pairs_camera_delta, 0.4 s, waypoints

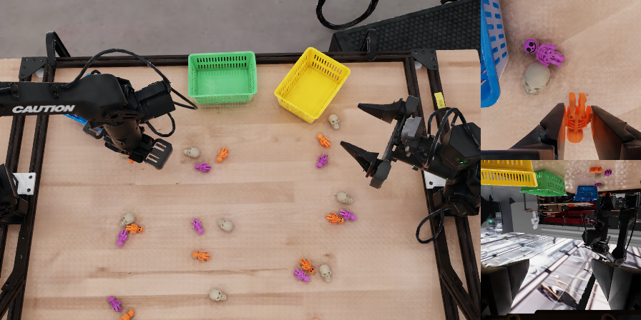R 215 -63 896, -89 -40 22, -45 84 -31, 80. L -225 -13 1025, -1 37 93, 89 42 -16, 13. Camera 1006, -1 -36 -93

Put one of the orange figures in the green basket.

R: position x=+0 y=+0 z=+0 rotation rx=+0.0 ry=+0.0 rz=+0.0 | L: position x=+79 y=-107 z=-56 rotation rx=+0.6 ry=+0.6 rz=-0.3 grip=-13
